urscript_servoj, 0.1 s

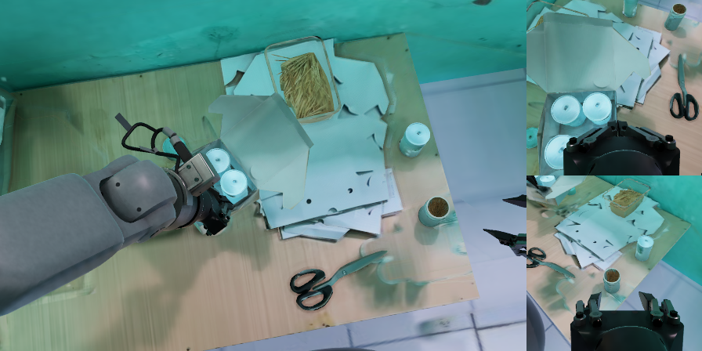R joints 23 -17 -72 119 55 -26 -33, 368 -334 141, 45 46 -77, 71 -70 0, 59. L joints 113 58 -57 -110 -101 21 9, 446 85 124, 17 -36 -91, -90 -43 0, 1. Camera 170 70 1128, 30 -4 -95, -14 -99 0
servoj([0.4078, -0.2889, -1.2580, 2.0786, 0.9573, -0.4458, -0.5805]) # right
rq_move(98) # right
servoj([1.9674, 1.0111, -1.0012, -1.9272, -1.7584, 0.3659, 0.1654]) # left
rq_move(252) # left

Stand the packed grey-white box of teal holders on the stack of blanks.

rq_move(97) # right
servoj([2.0106, 1.0953, -1.0595, -1.8784, -1.7649, 0.3667, 0.1878]) # left
rq_move(255) # left
